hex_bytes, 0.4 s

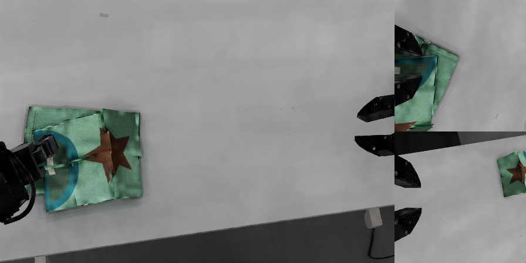R 279 996 277, -56 82 11, 20 0 98, 31. L -283 1074 265, 2 88 48, 93 -19 31, 31. Camera 1161, 0 96 26, 100 0 0

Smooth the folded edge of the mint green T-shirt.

800800800800800800AB47E67F18408007FE80DAA1
